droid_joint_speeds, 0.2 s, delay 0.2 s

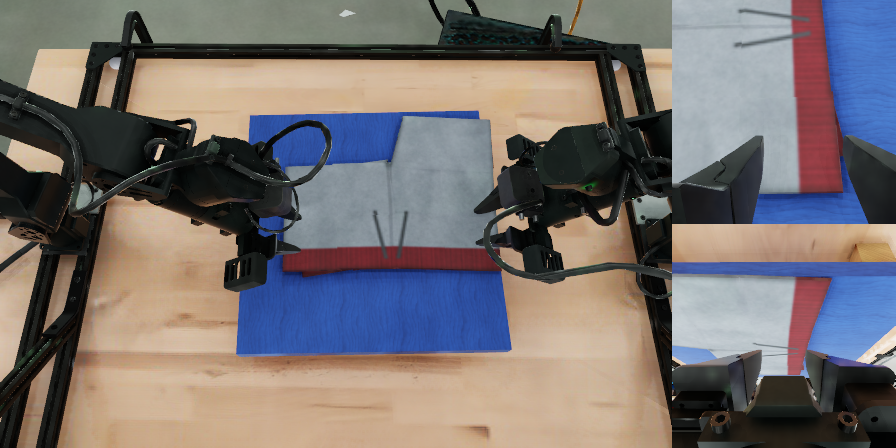R joints 9 64 40 -25 4 5, -29 -153 147, -1 64 -77, -100 -3 -1, 39. L joints -9 79 51 -22 -8 -8, -44 97 151, 2 -64 -77, -100 -2 0, 39. Camera -309 22 801, 39 2 -92, 2 -100 -2

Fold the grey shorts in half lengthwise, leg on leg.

[0.16, 0.05, -0.04, 0.06, 0.12, 0.10, 0.50, -0.06, 0.12, 0.00, 0.11, -0.03, -0.04, 0.50]
